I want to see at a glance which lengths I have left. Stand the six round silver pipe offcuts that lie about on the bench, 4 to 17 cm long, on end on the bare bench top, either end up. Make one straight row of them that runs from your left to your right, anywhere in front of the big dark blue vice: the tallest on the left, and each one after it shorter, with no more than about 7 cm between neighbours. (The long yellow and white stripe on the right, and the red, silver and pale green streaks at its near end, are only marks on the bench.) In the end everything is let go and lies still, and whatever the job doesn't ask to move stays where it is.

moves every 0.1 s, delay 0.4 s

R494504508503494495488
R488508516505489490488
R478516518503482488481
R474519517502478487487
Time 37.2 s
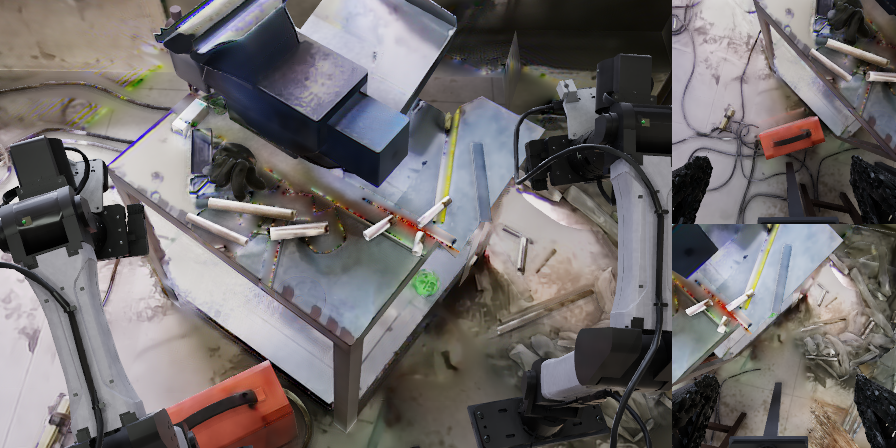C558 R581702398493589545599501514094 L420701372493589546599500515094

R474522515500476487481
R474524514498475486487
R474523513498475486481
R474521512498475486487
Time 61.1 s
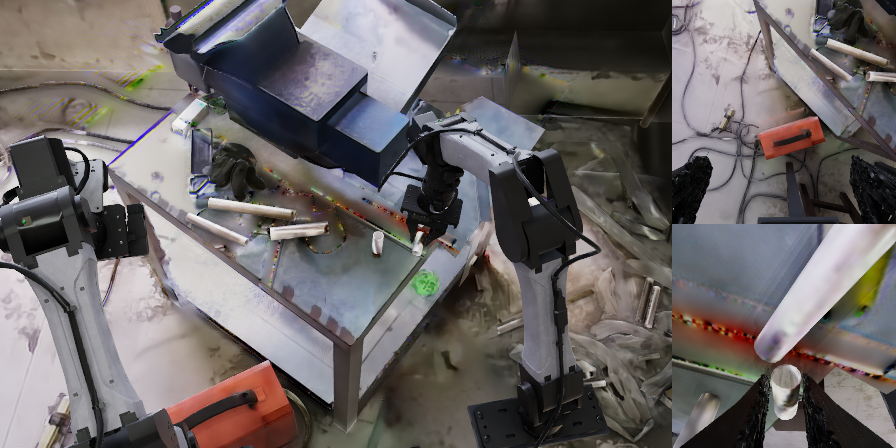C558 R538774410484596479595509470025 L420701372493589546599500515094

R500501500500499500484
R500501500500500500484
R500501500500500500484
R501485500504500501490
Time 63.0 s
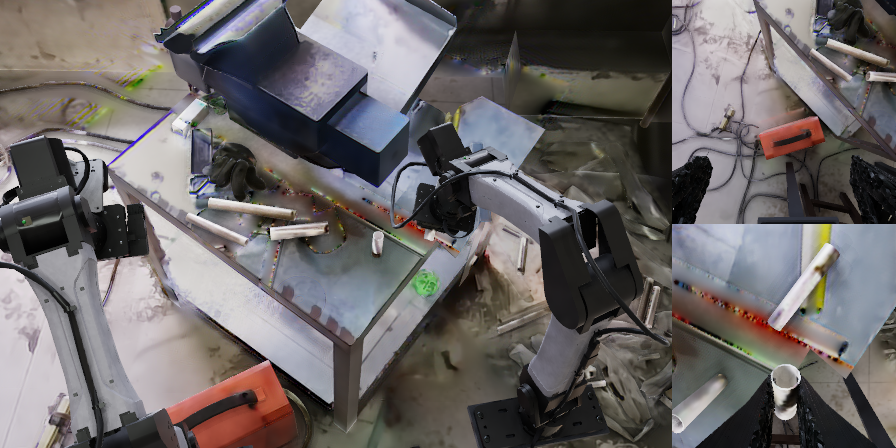C558 R543760410490596528597516482017 L420701372493589546599500515094

R500467518539507500490
R500465516540507501490
R499463516540508501490
R499462514541508502490
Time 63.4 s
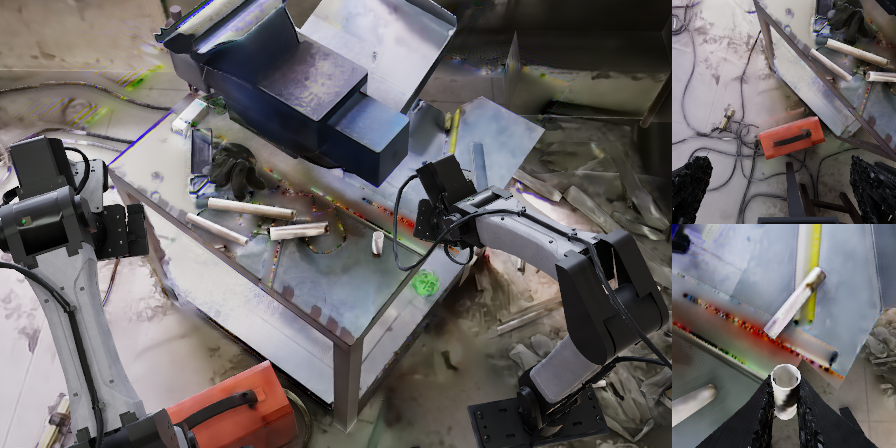C558 R544760409495586550598514486017 L420701372493589546599500515094

R497461513541508502490
R498461511541508503490
R496458509541508505490
R495459507541509506490
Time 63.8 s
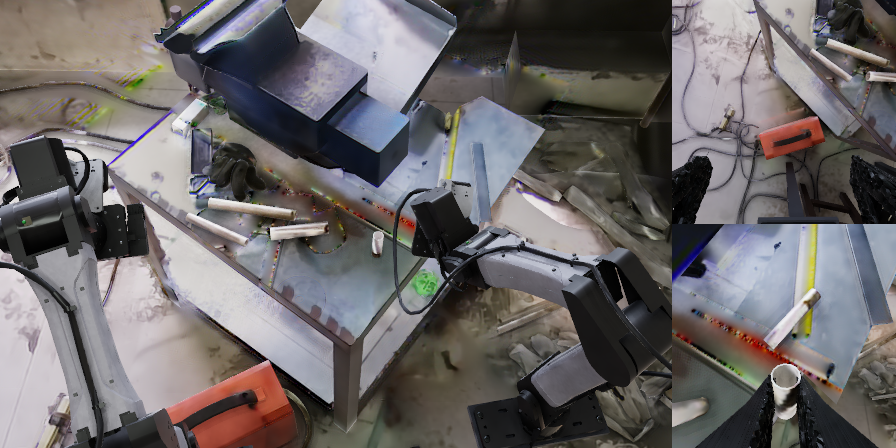C558 R544760409500571570599511489017 L420701372493589546599500515094

R492467500538508505490
R491471495535508504490
R485479494527505504490
R482482495520504506490
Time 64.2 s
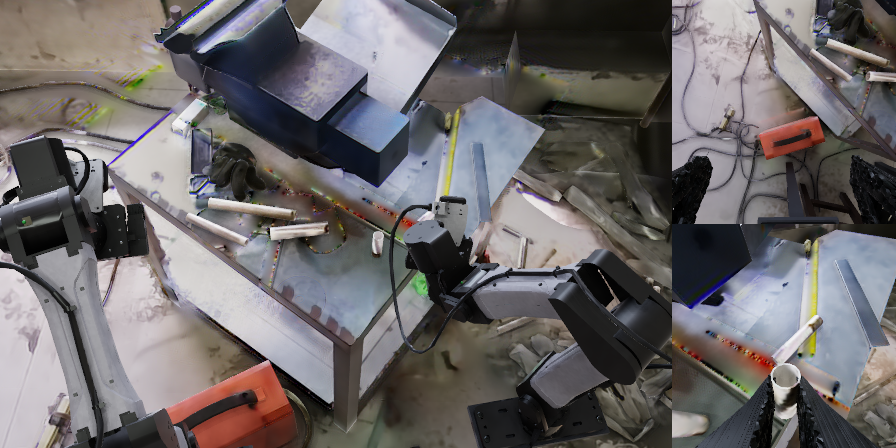C558 R542758408502548587599509492017 L420701372493589546599500515094

R482485496514503507490
R486485498511503507490
R491488501508503507490
R497492502506503505490
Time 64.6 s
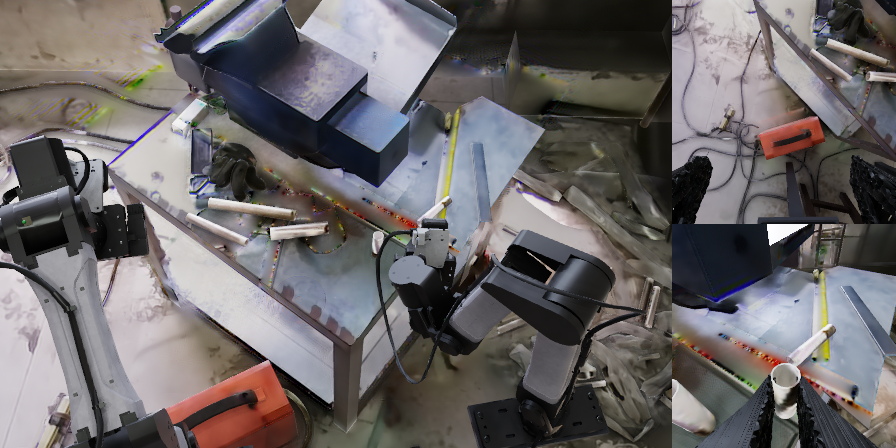C558 R536761406504530595600502495017 L420701372493589546599500515094

R500496502505503504490
R500495502505503504490
R500492502505503505490
R500490502505503505490
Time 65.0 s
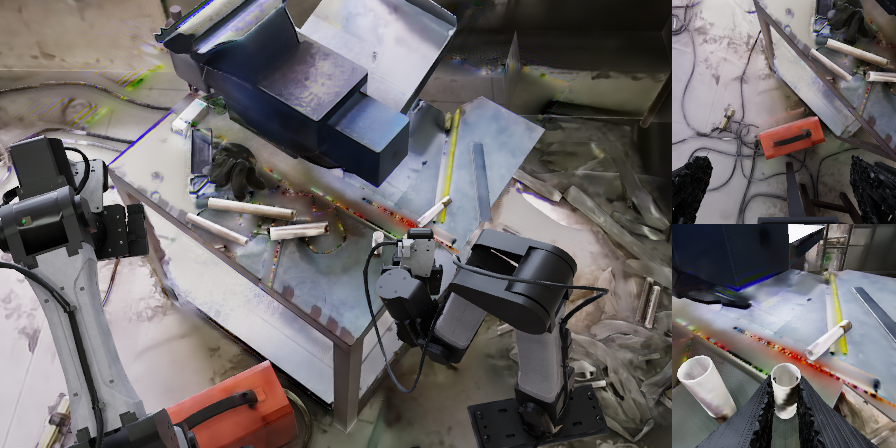C558 R532764405503526596600500497017 L420701372493589546599500515094

R500490501505503505490
R501492501504503504490
R502495500503503502490
R502495500503502502490
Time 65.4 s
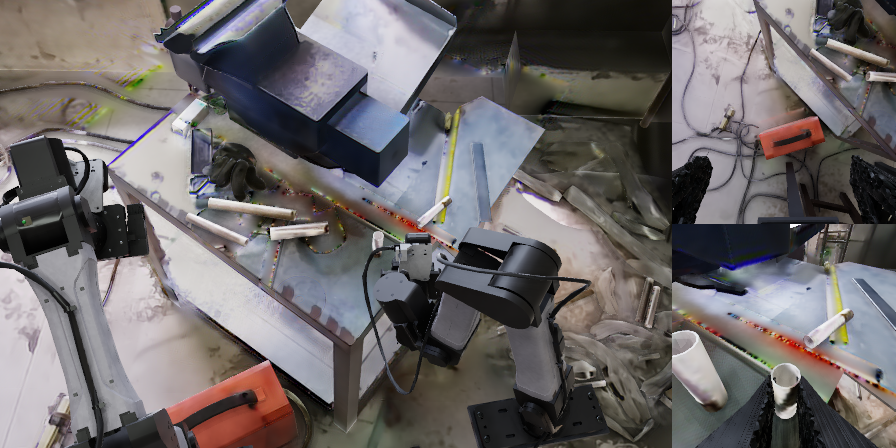C558 R532768404504528596600497497017 L420701372493589546599500515094

R502495499503502502490
R502495499503502502490
R502495499503502502490
R502495499503502502490
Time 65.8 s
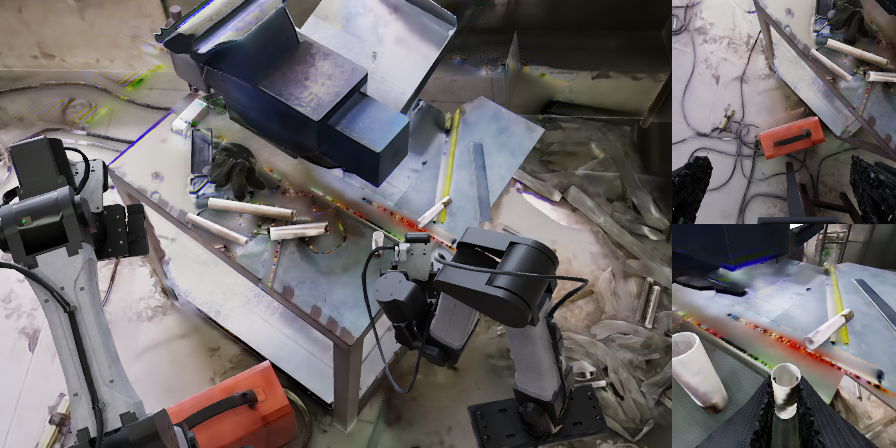C558 R532768405504528596600497496017 L420701372493589546599500515094

R503495498503502502490
R502495498502501502490
R502495499
R503495499
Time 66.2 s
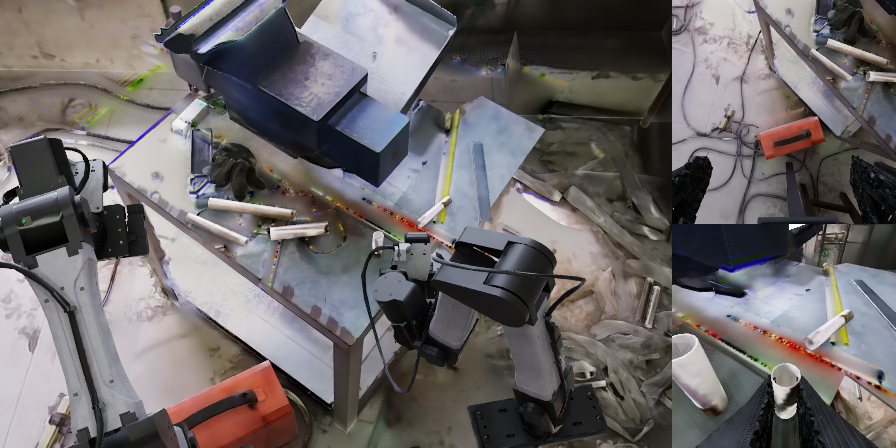C558 R532768405505527596600497496017 L420701372493589546599500515094

R503495499
R502495500
R500495501
R499495501
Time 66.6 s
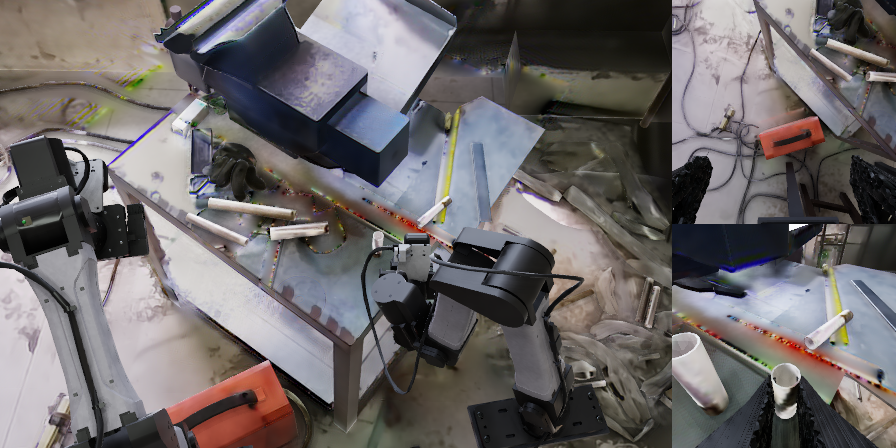C558 R532768405505527596600497496017 L420701372493589546599500515094

R499496501
R499496501
R499496501
R500496501
